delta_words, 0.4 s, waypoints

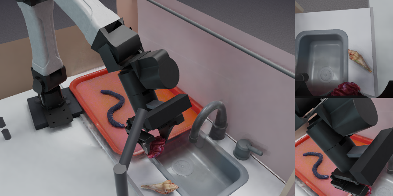R 18 483 427, 37 86 -34, -81 12 -57, 45. Camera 557, 0 63 78, 100 0 0

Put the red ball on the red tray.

R right 9 up 20 away 59 ccw 5 tipright 1 close 10
